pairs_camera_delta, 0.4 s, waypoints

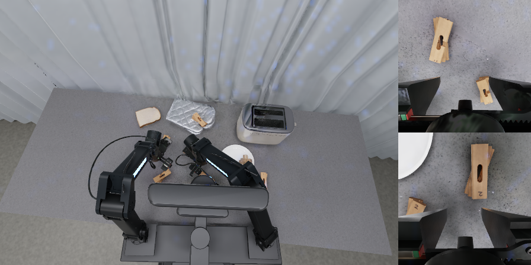R 15 163 988, 2 42 91, -60 73 -33, 49. L -199 132 982, 1 28 96, -81 -56 17, 83. Camera 1054, 1 -39 -92

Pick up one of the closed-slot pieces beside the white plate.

R: position x=-1 y=+40 z=+13 rotation rx=+1.1 ry=-2.2 rz=-2.3 grip=-11 | L: position x=-15 y=+34 z=-23 rotation rx=-7.1 ry=+2.2 rz=+11.4
